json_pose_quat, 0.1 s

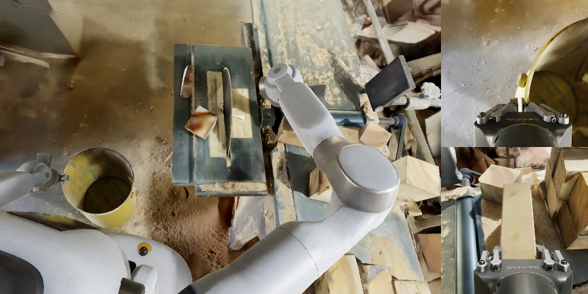R 603 -469 71, 9 -64 -77, -100 -9 -5, 54. L 288 418 -427, 24 9 -97, 34 -94 0, 6. Camera 76 -183 884, 42 0 -91, 29 -95 13
{"right": {"position": [0.603, -0.469, 0.071], "rotation": [0.213, 0.687, -0.642, 0.267], "gripper": 0.054}, "left": {"position": [0.288, 0.418, -0.427], "rotation": [0.024, -0.977, -0.169, -0.127], "gripper": 0.006}}

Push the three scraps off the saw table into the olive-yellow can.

{"right": {"position": [0.604, -0.462, 0.084], "rotation": [0.212, 0.689, -0.639, 0.268], "gripper": 0.025}, "left": {"position": [0.293, 0.402, -0.407], "rotation": [0.018, -0.977, -0.170, -0.127], "gripper": 0.000}}
